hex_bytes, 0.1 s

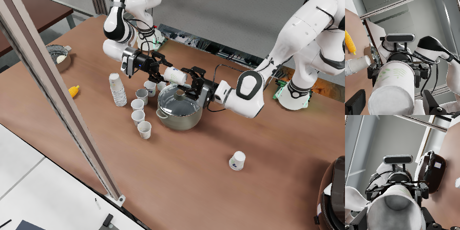R -18 715 777, 85 1 -53, -18 94 -28, 72. L 31 715 750, -85 0 52, 18 -94 29, 79. Camera 1090, 0 80 61, 100 1 0

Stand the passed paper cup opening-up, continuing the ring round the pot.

7568027757A982183AA407FC7DA71C8297ED800006
